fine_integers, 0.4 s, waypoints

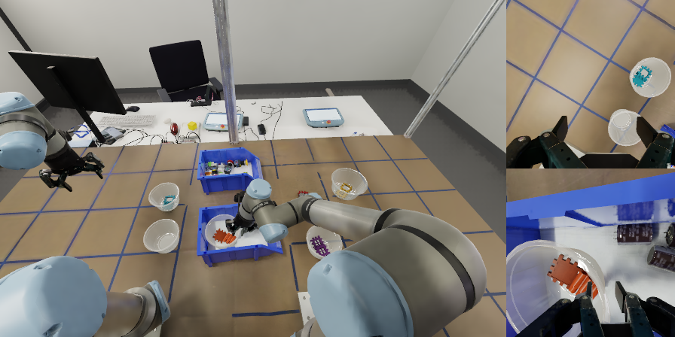R 344 -23 74, -2 29 -96, 5 -96 -29, 34. L 425 472 348, 4 2 -100, 52 -85 0, 90. Camera -48 -67 901, 67 -4 -74, -6 -100 0
34365,-2328,7440,-28460,-765,136,3427,42545,47175,34826,-30137,-8537,-714,9000

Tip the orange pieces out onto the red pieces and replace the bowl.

34350,-2096,7564,-28455,-773,139,680,42544,47183,34849,-30140,-8526,-717,9000
